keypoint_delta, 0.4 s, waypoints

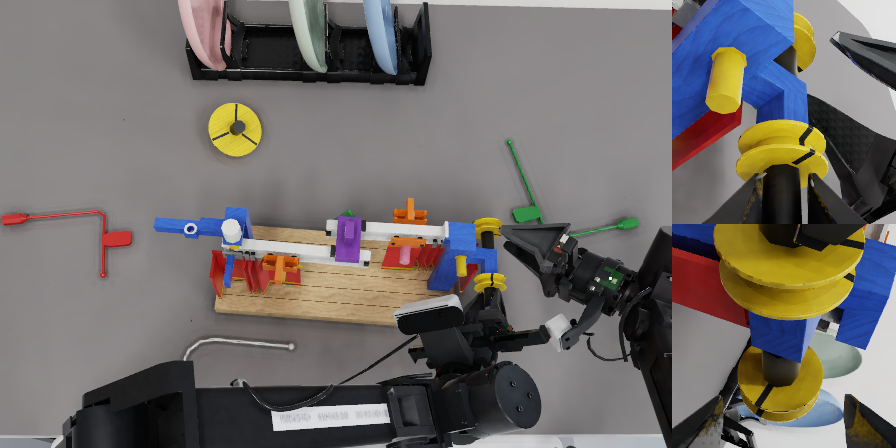R 254 699 307, -75 31 59, -38 -93 2, 49. L 219 708 229, 41 39 83, 72 -69 -4, 17. Camera 853, 4 91 42, 100 -4 0

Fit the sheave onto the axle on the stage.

R520492485496496497499504497 L500499499510491499490509500
